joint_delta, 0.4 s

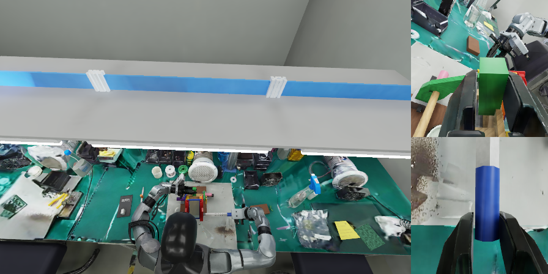R joints -28 -82 33 15 21 -28 62, 240 -236 70, 14 53 -84, 97 9 22, 19. L joints -67 48 -38 17 -75 41 -54, 313 -1 188, 2 -99 -12, -84 -9 54, 20. Camera -48 -66 1090, 64 3 -76, 7 -100 2

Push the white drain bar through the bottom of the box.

R505487501460500530482481 L500500500500500500500480
